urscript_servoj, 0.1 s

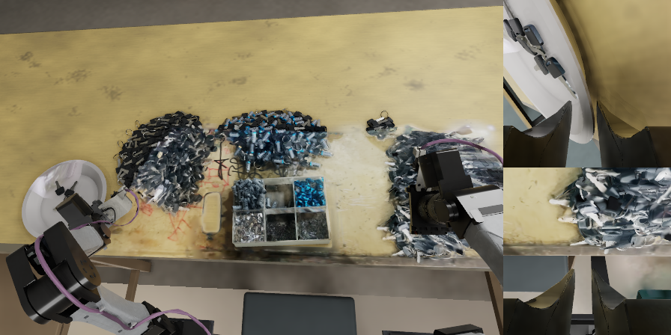R joints 12 76 60 -55 4 11, 251 -262 135, 33 1 -94, 1 -100 0, 16. L joints 40 102 37 20 -6 85, 273 609 21, 47 54 -70, -48 -51 -71, 24. Camera 0 0 904, 45 13 -88, 6 -99 -12
servoj([0.2036, 1.3277, 1.0494, -0.9630, 0.0641, 0.1870]) # right
rq_move(209) # right
servoj([0.7029, 1.7820, 0.6519, 0.3486, -0.1073, 1.4895]) # left
rq_move(186) # left

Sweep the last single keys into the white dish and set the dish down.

rq_move(212) # right
servoj([0.7082, 1.7541, 0.6503, 0.2938, -0.0780, 1.4927]) # left
rq_move(148) # left
